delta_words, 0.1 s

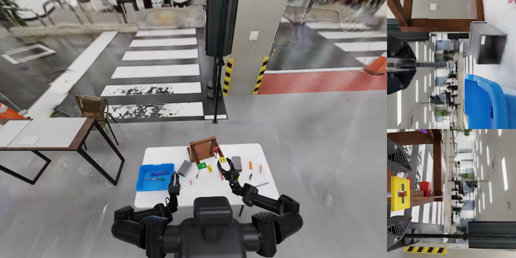R 196 1109 623, -29 0 96, 96 1 29, 67. L -182 1182 536, -3 15 99, -100 -1 -3, 13. Camera 1376, -2 76 65, 100 3 0

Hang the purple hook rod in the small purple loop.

R left 1 down 2 away 6 tipaway 0 close 8 L close 13
